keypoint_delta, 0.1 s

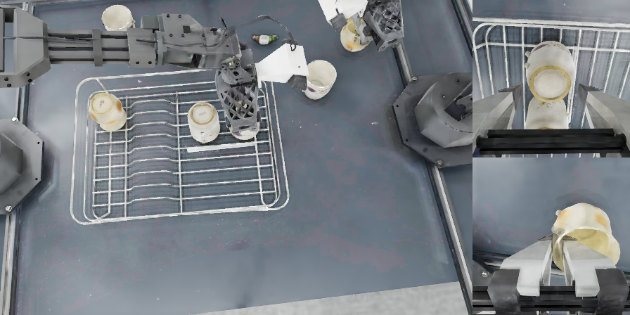R 257 719 513, 1 100 -1, -30 2 95, 6. L -4 696 343, 10 99 2, 14 1 -99, 61. Camera 794, -1 94 33, 100 2 0

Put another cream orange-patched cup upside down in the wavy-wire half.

R496444491487500515490498504 L479460496540493503537492512
